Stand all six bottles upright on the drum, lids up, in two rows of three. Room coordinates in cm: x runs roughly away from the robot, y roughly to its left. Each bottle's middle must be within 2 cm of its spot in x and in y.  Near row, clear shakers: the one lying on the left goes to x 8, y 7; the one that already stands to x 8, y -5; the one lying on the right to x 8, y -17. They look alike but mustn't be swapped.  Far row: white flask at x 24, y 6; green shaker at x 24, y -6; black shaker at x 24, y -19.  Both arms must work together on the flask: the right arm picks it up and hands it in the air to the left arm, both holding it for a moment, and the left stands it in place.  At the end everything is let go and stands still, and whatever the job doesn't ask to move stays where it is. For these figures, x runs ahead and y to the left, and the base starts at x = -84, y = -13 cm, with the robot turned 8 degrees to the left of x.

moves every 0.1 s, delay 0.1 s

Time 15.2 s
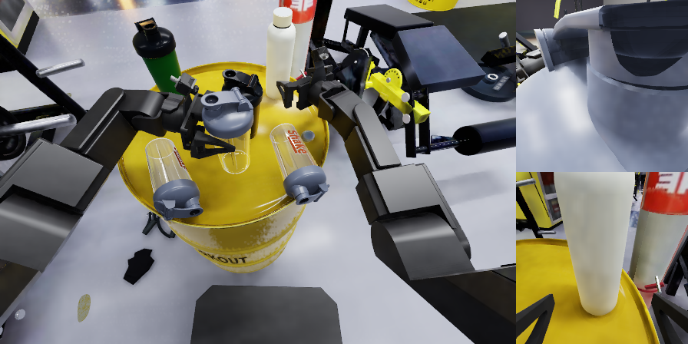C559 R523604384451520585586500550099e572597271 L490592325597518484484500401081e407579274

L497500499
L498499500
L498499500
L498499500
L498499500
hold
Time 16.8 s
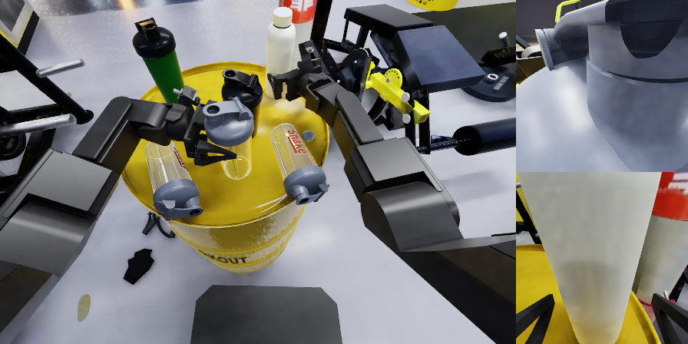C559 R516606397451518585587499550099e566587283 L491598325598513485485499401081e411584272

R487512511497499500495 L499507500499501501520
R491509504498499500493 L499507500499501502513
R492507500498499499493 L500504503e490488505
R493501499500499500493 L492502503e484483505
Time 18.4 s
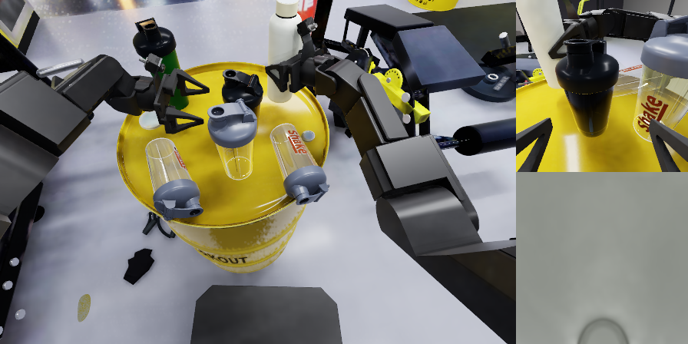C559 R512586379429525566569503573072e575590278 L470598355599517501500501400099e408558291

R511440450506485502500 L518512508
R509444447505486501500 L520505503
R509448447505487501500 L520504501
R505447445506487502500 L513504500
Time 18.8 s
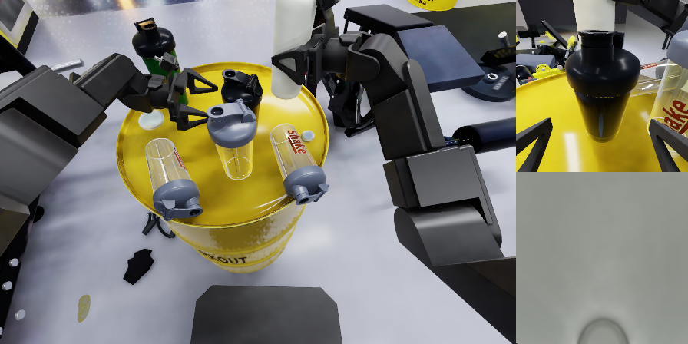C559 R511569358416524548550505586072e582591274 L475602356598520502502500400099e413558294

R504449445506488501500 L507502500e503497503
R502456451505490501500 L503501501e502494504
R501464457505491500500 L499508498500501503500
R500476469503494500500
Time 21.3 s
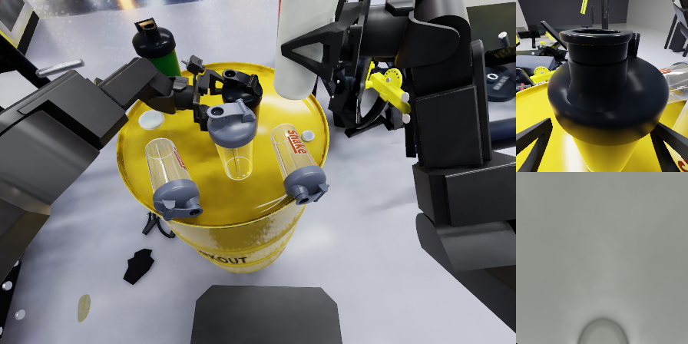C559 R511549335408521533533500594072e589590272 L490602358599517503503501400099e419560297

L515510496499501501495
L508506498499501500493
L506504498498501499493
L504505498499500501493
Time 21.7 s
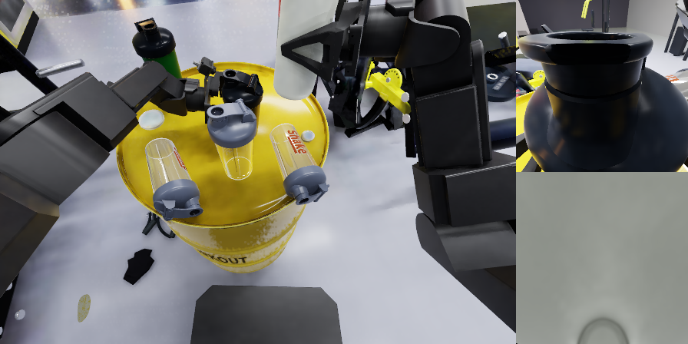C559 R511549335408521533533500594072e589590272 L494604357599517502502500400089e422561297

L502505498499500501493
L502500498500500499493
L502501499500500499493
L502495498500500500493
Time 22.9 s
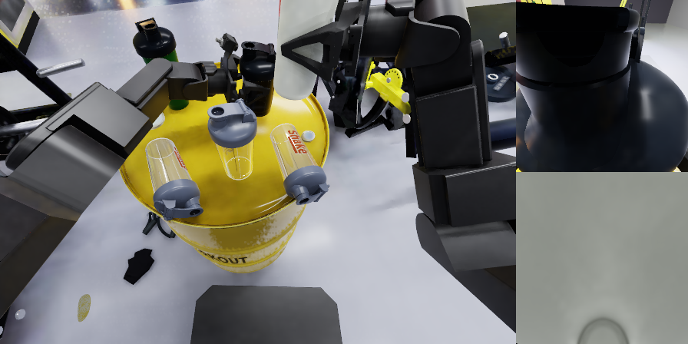C559 R511549335408521533533500594072e589590272 L507597374592521533533500406081e426568295

L513500507501497497500
L503509504
L500515503
L501510501
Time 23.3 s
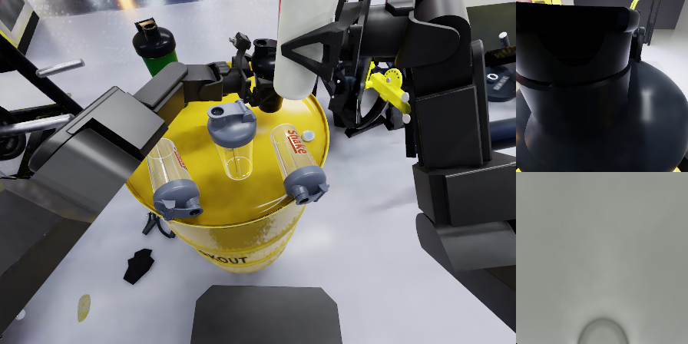C559 R511549335408521533533500594072e589590272 L510598376592517536536500407081e430570296

L503505499
L504501499
L504499499
L504499499
L504499499
L503499499
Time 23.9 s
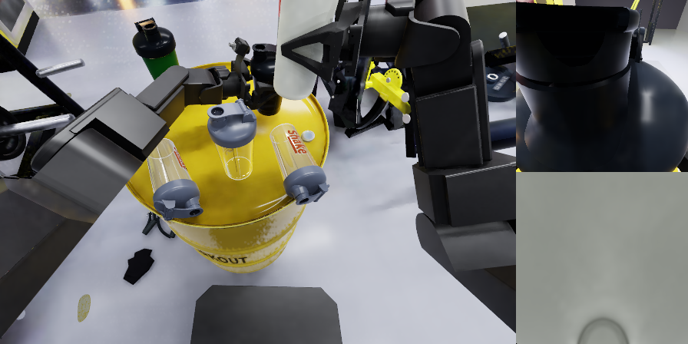C559 R511549335408521533533500594072e589590272 L510600376592518536536499407081e431570296

L502500499
hold
hold
L501505499
L501510499
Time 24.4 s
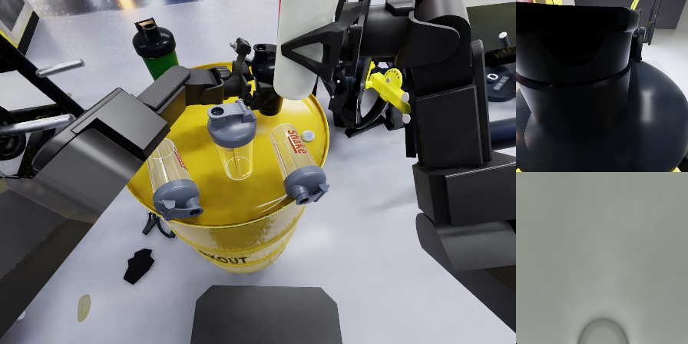C559 R511549335408521533533500594072e589590272 L511600375592518535536500407081e431570296

L500513499
L499514500
L498509501500499500520
L498506501499499500520
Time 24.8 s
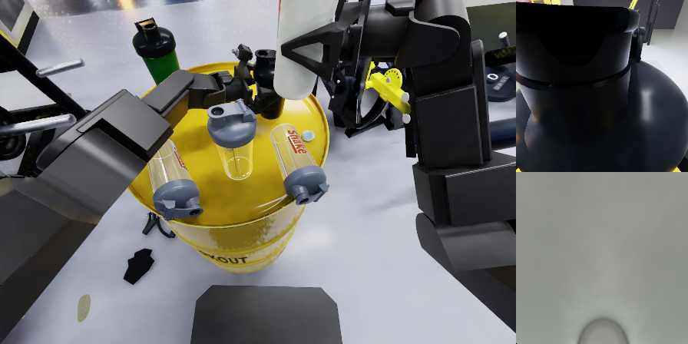C559 R511549335408521533533500594072e589590272 L511603375592517535536500407087e432570296

L499504500499500500513
L498504501
L490503498
L482502494
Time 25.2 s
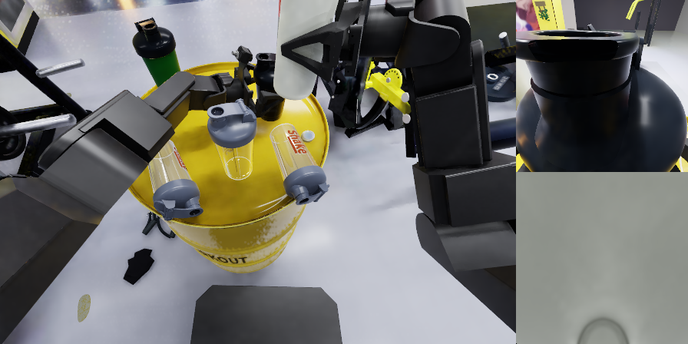C559 R511549335408521533533500594072e589590272 L512604374592518534535500406099e430571295

L469495491
L454495487
L438493483500496500500
L433489480501495500500
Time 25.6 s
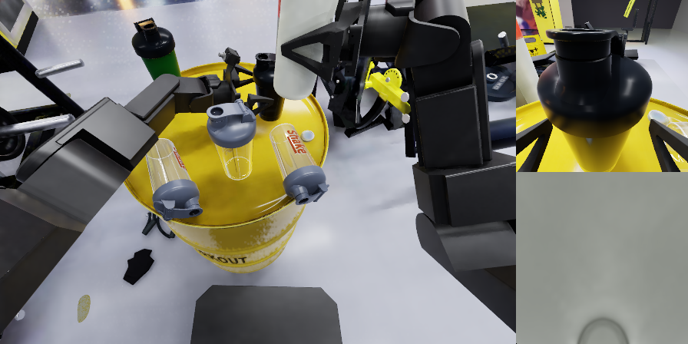C559 R511549335408521533533500594072e589590272 L499602370592518535536499407099e421573289

L430489478502490500500
L430489479502484500500
L433488476501480499500
L435485477501477500500
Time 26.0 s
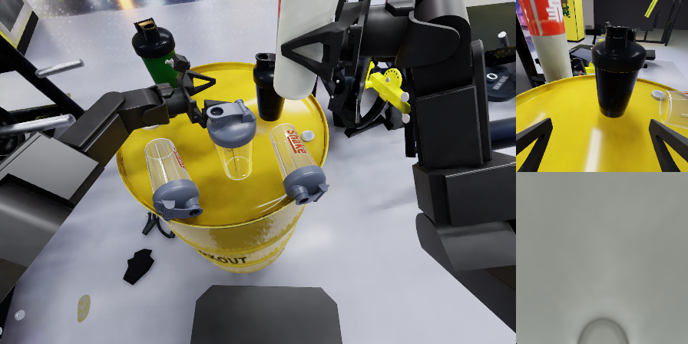C559 R511549335408521533533500594072e589590272 L471600363582519555556498417099e402577270

L436479485502478500500e471508444
L436474491503480500500e478502454
L434472506503480499500
L436475510502482501500
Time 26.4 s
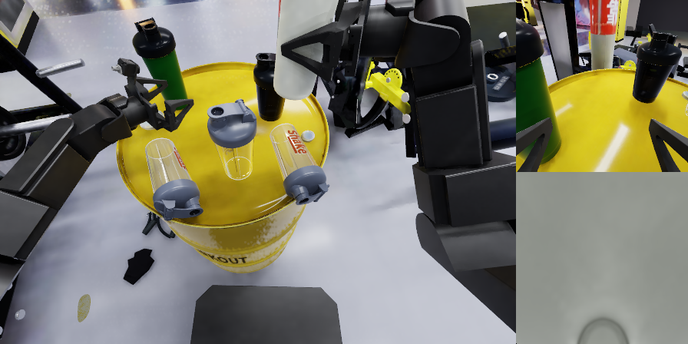C559 R511549335408521533533500594072e589590272 L443593362559519579580499440099e392578253

L446481515501485501500
L460486513501490500500
L479494517500494500500
L489498520500496500500
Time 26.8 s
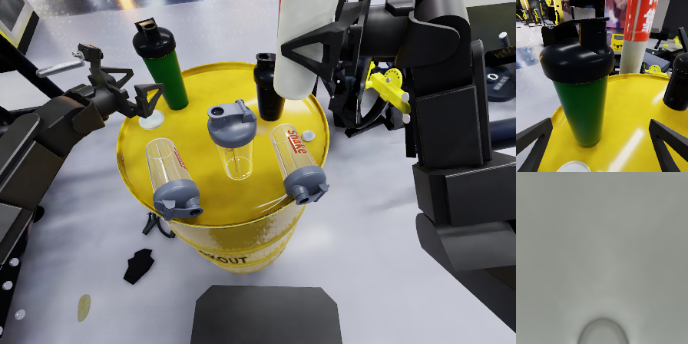C559 R511549335408521533533500594072e589590272 L432591366550519585586499450099e390577252

L498496521
L505502517
L504506509
L499502505
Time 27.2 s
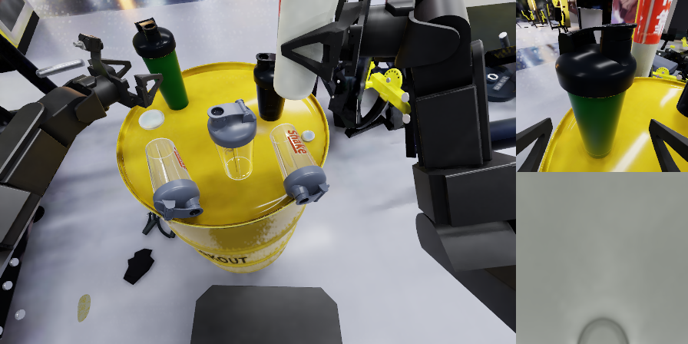C559 R511549335408521533533500594072e589590272 L433590372548518586587499451099e392577256

L496499502
L497499502
L497499502
L497498502
L498499501
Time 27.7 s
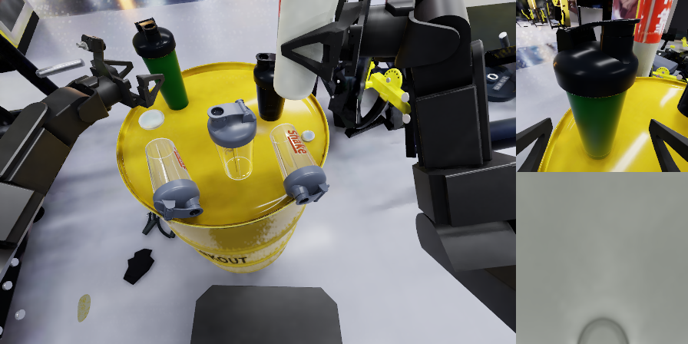C559 R511549335408521533533500594072e589590272 L432590373548518586588500452099e392577257

hold
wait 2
L501500507
L503501514
L507501523
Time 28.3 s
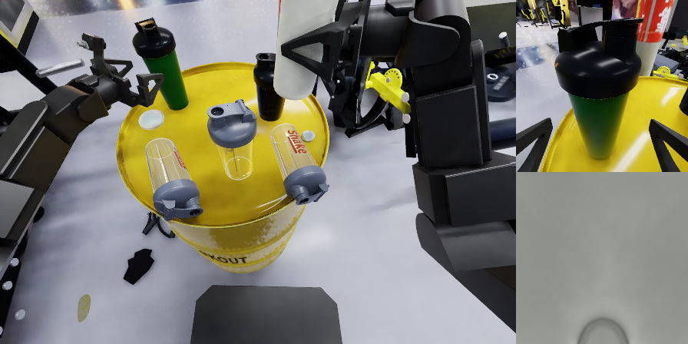C559 R511549335408521533533500594072e589590272 L432590375547519586588501452099e393576260

L513505527
L516508528
L515508527
L511507521499500499495
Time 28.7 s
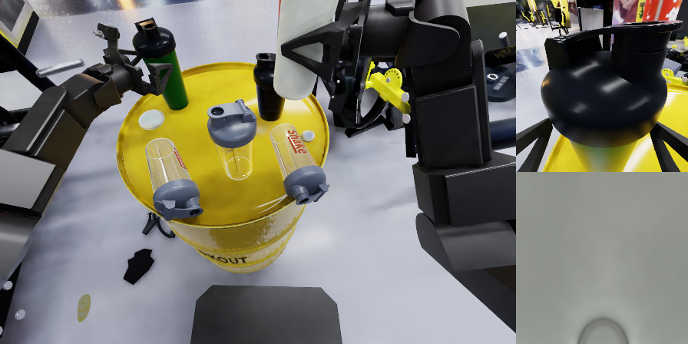C559 R511549335408521533533500594072e589590272 L437591386548518586587501452099e398575268

L508506515499500499495
L504506507499500500493
L502504503499500500493
L503502500499500499493
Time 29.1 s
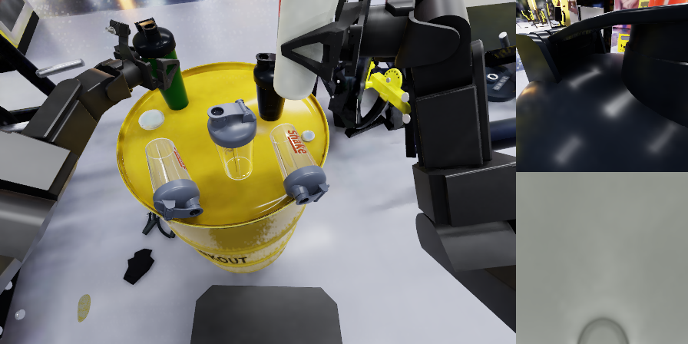C559 R511549335408521533533500594072e589590272 L439592389548519586587501452089e401574273

L502501501500500499493
L503500501500500499493
L502501501500500499493
L503493500500500499493
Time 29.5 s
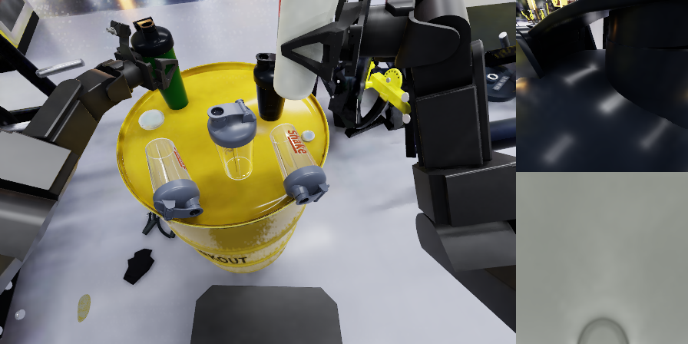C559 R511549335408521533533500594072e589590272 L439592390548518586587500452081e402574273

L503486500500500500495
L512481494500502499495
L521475489502504499506
L540473477504509499500
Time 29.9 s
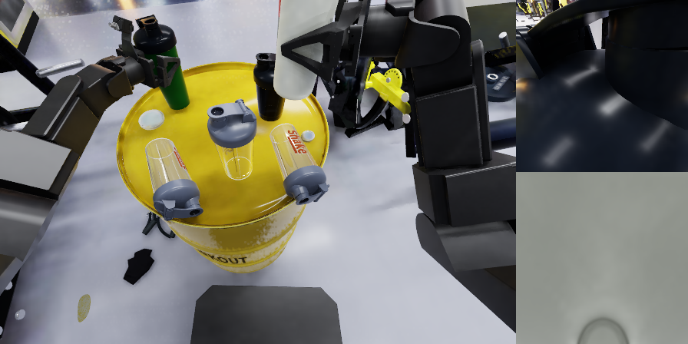C559 R511549335408521533533500594072e589590272 L443588389549521585587500450080e402575273

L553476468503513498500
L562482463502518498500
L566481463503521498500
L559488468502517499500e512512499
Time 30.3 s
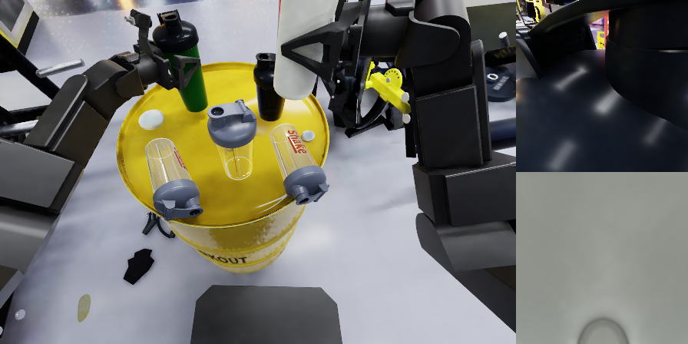C559 R511549335408521533533500594072e589590272 L466583375568521571572500431080e404579270

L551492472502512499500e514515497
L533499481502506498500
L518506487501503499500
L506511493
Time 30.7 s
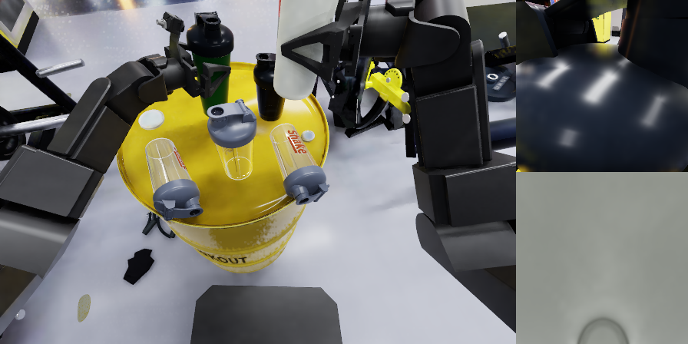C559 R511549335408521533533500594072e589590272 L478583369574519565566499425080e407582270

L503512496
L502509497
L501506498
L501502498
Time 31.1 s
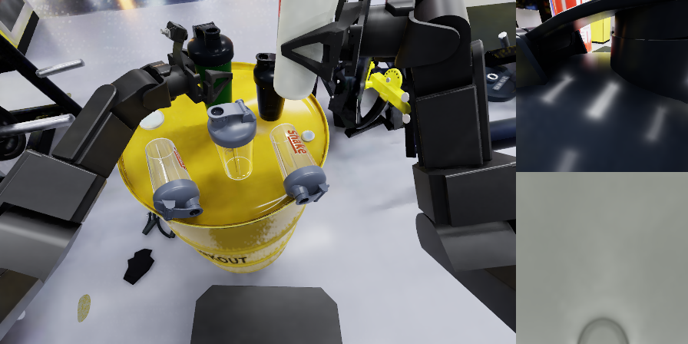C559 R511549335408521533533500594072e589590272 L478585368574519565566500425079e407583269

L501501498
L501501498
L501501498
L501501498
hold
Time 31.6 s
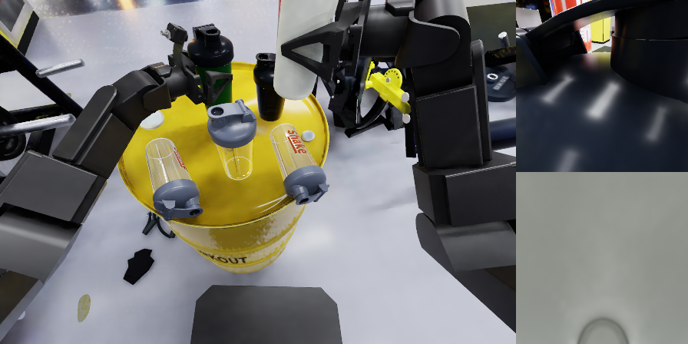C559 R511549335408521533533500594072e589590272 L478586368574519565566500425079e407583269

hold
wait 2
L503506500502500498500
L506512501503500497500
L506520501
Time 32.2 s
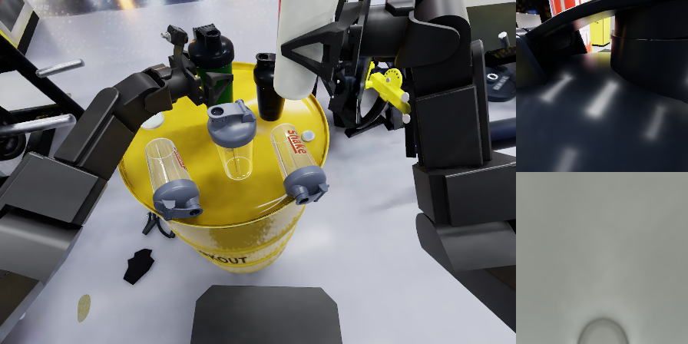C559 R511549335408521533533500594072e589590272 L480586368574514565566501425079e408584269

L503523501499500499500
L500515501499500500522
L498509501499500500522
L499505500499500500514
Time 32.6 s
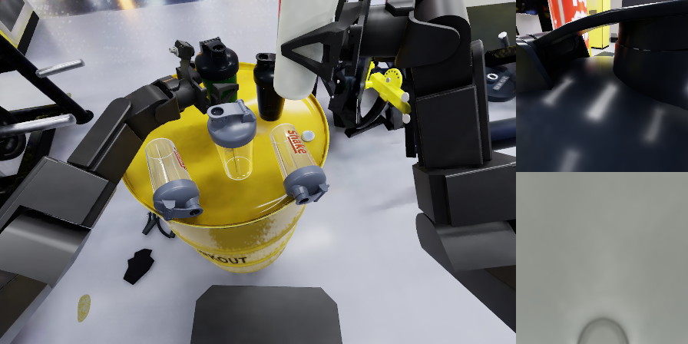C559 R511549335408521533533500594072e589590272 L481591368575512565565500424098e409585269

L498506501
L493504496
L487503490
L478500483
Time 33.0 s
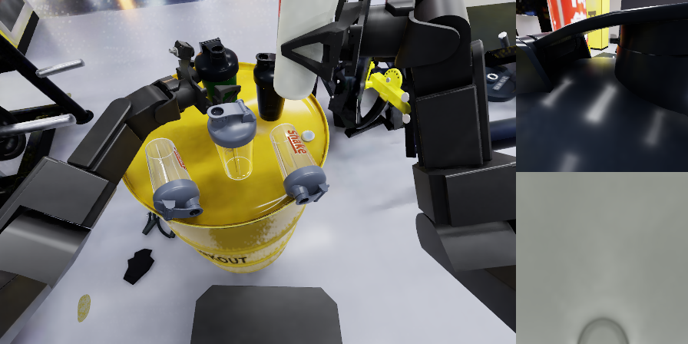C559 R511549335408521533533500594072e589590272 L482592366576513564565499424099e408585267

L470496478
L466480478501500502500
L470468476501501502500
L478452476501503501500
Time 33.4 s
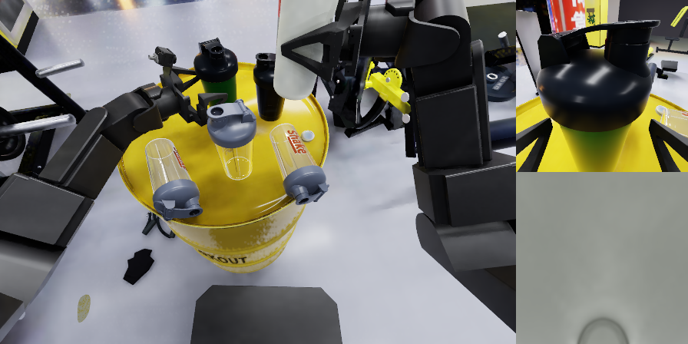C559 R511549335408521533533500594072e589590272 L472587358576514563564498423099e400583260

L484445474501504501500
L496441472502505502500
L505439470502506503500
L519439468503507503500
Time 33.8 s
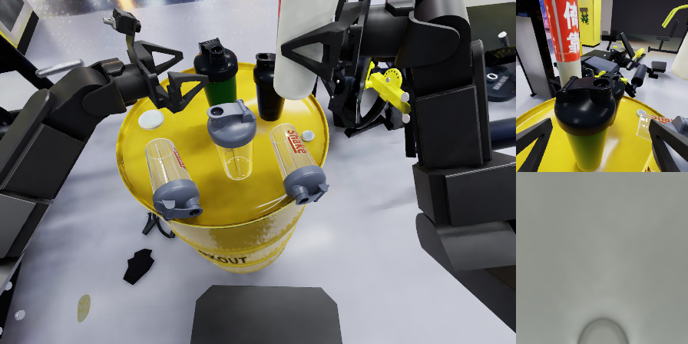C559 R511549335408521533533500594072e589590272 L470568347580518557558496419099e393577257

L526437470503507502500e499491512
L533439469503509501500e505492521
L536441471503510501500
L541444472502512501500
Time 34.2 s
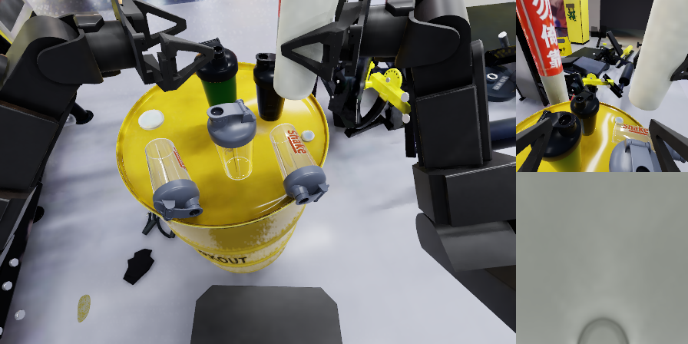C559 R511549335408521533533500594072e589590272 L482543335586520548549497413099e394572265

L542447473502512502500
L537458480502511502500
L533467484502510502500
L527484495500505501500
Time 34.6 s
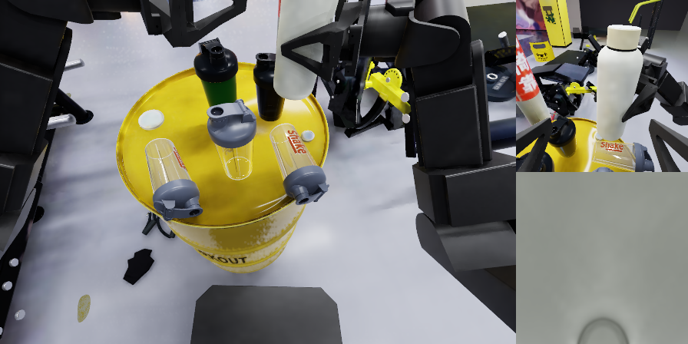C559 R511549335408521533533500594072e589590272 L494529328590521538539499408099e399568276

L524494500500503500500
L519502504
L515503506
L507502506
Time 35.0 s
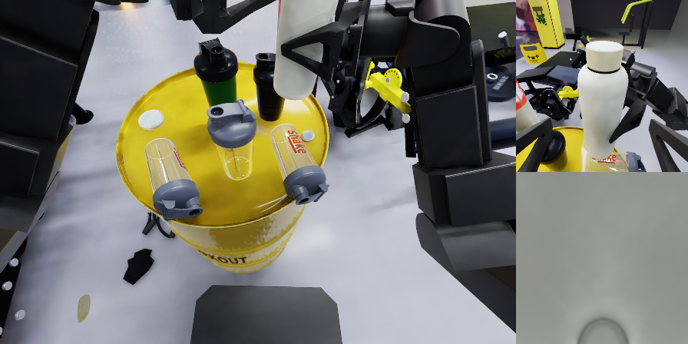C559 R511549335408521533533500594072e589590272 L502528328591521535536500407099e405568282

L502501504
L499500504
L499500504
L499500504
L499500503
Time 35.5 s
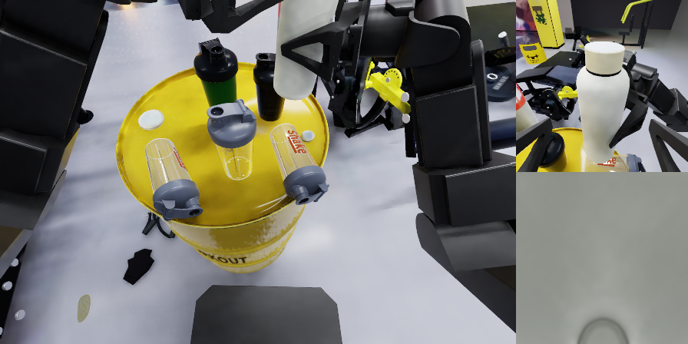C559 R511549335408521533533500594072e589590272 L503528328591521535536499407099e406568283

L499501502
hold
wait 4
L505504501500500501496
L511508503501500501500
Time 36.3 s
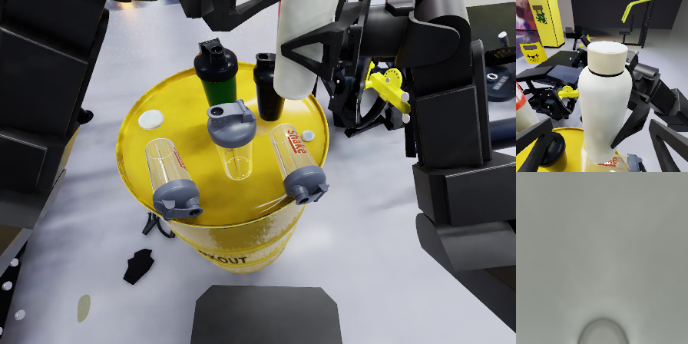C559 R511549335408521533533500594072e589590272 L503528329591522535536499407098e407568284

L520512506501500501500
L528513507500501501500
L531512508
L530508510
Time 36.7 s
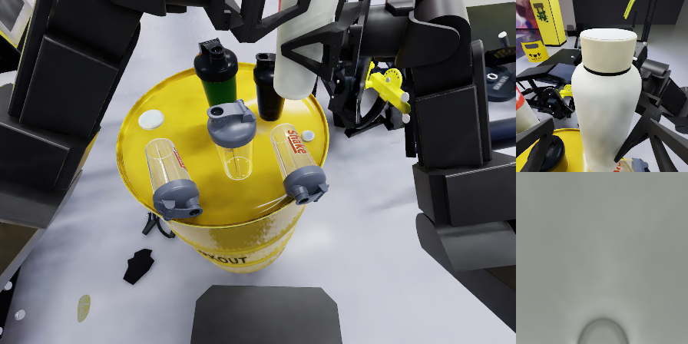C559 R511549335408521533533500594072e589590272 L512533332590523536536501407095e412569287

L523505508500501500495
L518504506500501500495
L508502504501500500493
L504500501500500500493
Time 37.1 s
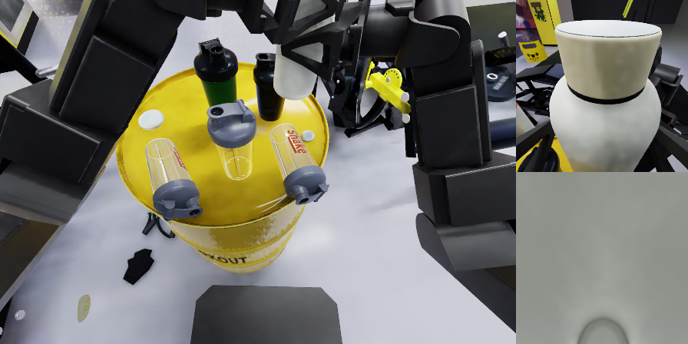C559 R511549335408521533533500594072e589590272 L519535335591523535536502407086e417569290

L502499500500500500493
L502499499501500500493
L502499499500500500493
L503499499500500499493
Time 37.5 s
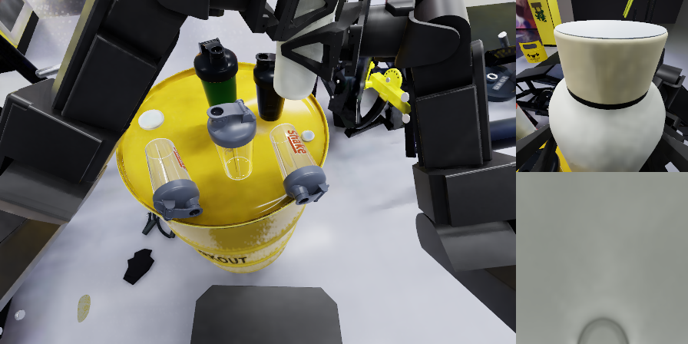C559 R511549335408521533534500594072e589590272 L519535335591523535536502407077e418569290

L502499499500500499493
L501500499500500500493
L499500500500500500493
L499500500500500500495
